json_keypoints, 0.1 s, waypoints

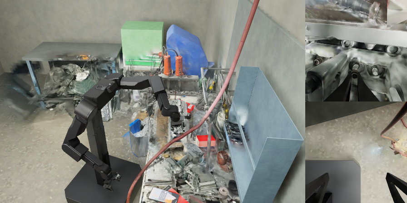R 314 -269 -327, 44 0 -90, 0 -100 0, 99. L 684 65 122, 11 25 -96, 40 -90 -19, 9. Base. Camera 983 -1187 1214, -30 77 -56, 93 37 0
{"right": {"points": [261.0, -269.3, -219.1, 313.8, -209.6, -326.9, 313.9, -328.9, -326.9]}, "left": {"points": [670.7, 34.2, 237.0, 690.1, 51.5, 118.9, 678.4, 77.8, 124.5]}, "base": [0.0, 0.0, 0.000]}

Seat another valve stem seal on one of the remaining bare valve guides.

{"right": {"points": [261.7, -269.5, -218.8, 313.8, -209.6, -326.8, 314.0, -328.9, -327.0]}, "left": {"points": [671.4, 38.1, 237.1, 690.4, 57.4, 119.5, 680.2, 80.1, 124.3]}}
